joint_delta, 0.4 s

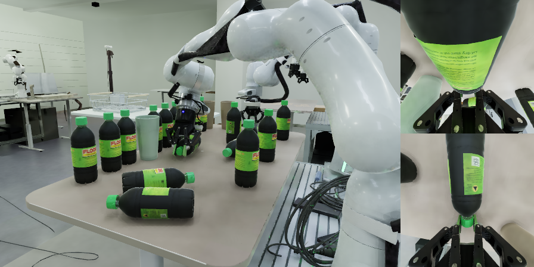R joints 31 -1 -39 -140 4 138 -114, 470 -471 27, -2 9 -100, 97 23 0, 32. L joints -23 41 -15 -78 29 95 36, 578 127 28, -8 47 -88, -99 -16 0, 31. Camera 98 962 315, 42 -88 -22, -90 -43 1

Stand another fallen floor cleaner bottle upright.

R500431517509440438564468 L512452491491460480484469
